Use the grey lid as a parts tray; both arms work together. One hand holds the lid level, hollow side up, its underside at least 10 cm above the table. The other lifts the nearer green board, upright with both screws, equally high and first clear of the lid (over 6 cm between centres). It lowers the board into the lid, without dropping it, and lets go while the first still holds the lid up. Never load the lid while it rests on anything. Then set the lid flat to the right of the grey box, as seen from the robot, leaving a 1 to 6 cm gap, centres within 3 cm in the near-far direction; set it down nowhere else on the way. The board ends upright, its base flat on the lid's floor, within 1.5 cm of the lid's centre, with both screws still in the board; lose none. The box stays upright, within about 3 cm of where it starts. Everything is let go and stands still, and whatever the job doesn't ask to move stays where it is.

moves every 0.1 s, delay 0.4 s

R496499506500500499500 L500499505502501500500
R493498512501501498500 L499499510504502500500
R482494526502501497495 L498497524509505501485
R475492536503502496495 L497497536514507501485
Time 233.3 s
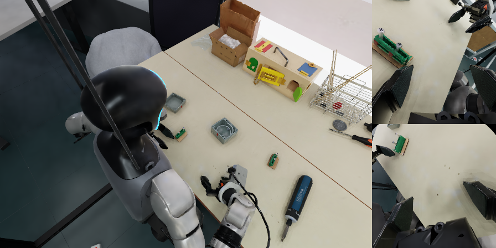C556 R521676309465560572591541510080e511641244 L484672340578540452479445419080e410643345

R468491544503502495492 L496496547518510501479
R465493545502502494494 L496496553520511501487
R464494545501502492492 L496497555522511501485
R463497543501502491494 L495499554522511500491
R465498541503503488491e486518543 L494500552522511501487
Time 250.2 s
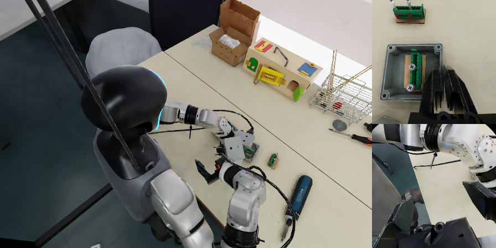C556 R514638314454550574585501552079e520630243 L552678328559571462446500416004e483637352

L496503492500503502497
L496503493500503502497
L496503492500503502497
L496503492
L496503492
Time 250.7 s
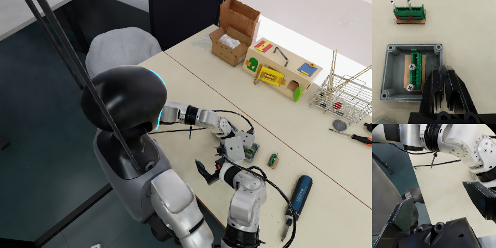C556 R514638314454550574585501552079e519628243 L553678328560571463446501416004e483637352

L496503492
L496503493
L496503494
L497502494
L497502495
L497503495
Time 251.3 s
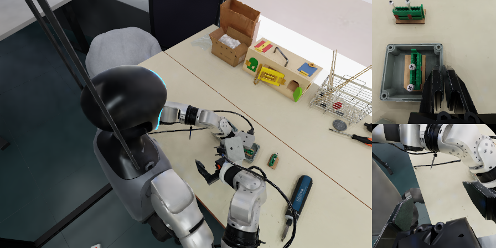C556 R514638314454550574585501552079e519628243 L553679327559571463446501416004e483637352

L497502495
L497502495
L497502495
L497502495
L497502495
L497502496
L498502497
L498502497
L499502498
L499502498
L499502498
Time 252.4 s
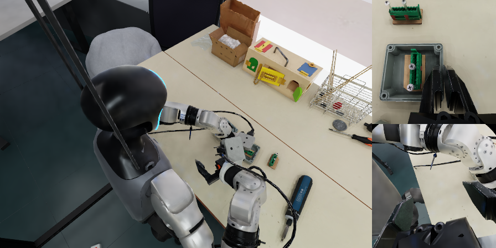C556 R514638314454550574585501552079e519628243 L552679327558572462444501417004e483637352

L499502499
L499502499
L499502499
L499502499
L499502499
L499502499
L499502499499500500514
L498502499499500500514
L499501500500499500511
L500500502
L501500503
L501500503
L501500503
L502494503
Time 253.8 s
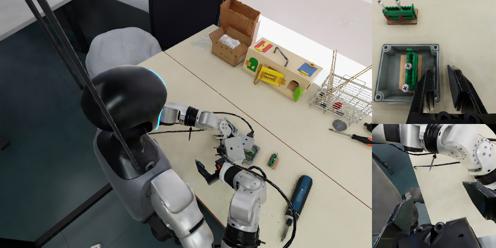C556 R514638314454550574585501552079e519628243 L552679325557572460443500418017e483637351

L502488503
L502473503
L504458502
L494451510500499497540
L482453518500499497540
L480462519500499497540
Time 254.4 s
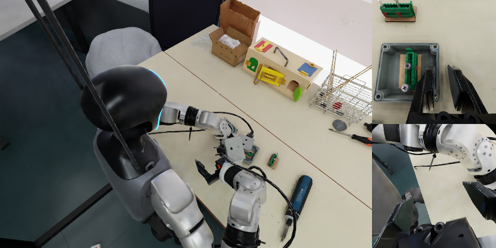C556 R514638314454550574585501552079e519628243 L551678325555573461443499418017e483637352

L484468509499501497529
L493480506499500497517
L500487505500499497506
L504491503500499496500
L505492504500498497500
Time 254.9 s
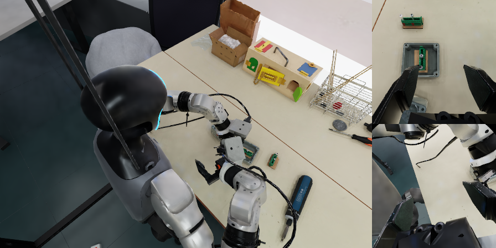C556 R514638314454550574585501552079e519628243 L544663330555574461443498418068e481632360

L505492504500498496500
L506492505500498496500
L506492504500499496500
L506492504500498496500
L506492505500498496500
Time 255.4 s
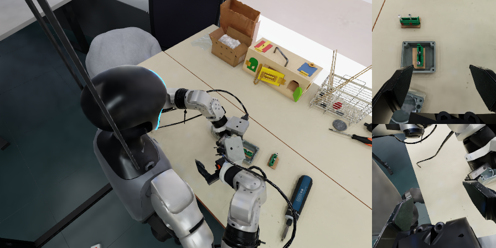C556 R514638314454550574585501552079e519628243 L542661330554574460443498418079e480632361

L506492505500498497500
L506492504500498497500
L506492505500498497500
L506491504500499496500
L506491503500499496500
L506491504500498496500
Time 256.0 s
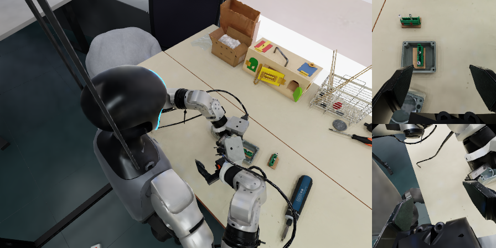C556 R514638314454550574585501552079e519628243 L542661330554574460443498418079e480632361

L506491504501498496500
L506491504500499496500
L506492504500499496500
L506491503500499496500
L506492505501498496500
L506492505501498496500
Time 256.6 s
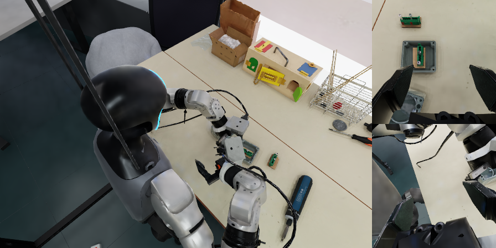C556 R514638314454550574585501552079e519628243 L542661330554574460443497418079e480632361

L505492504501498497500
L505492504501498497500
L506492504500499496500
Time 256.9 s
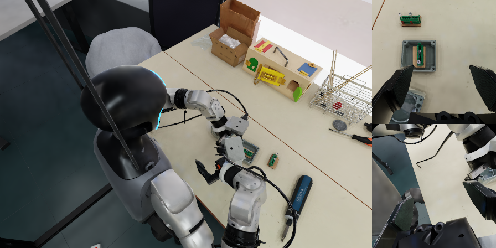C556 R514638314454550574585501552079e519628243 L542661330554574460443497418079e480632361

done
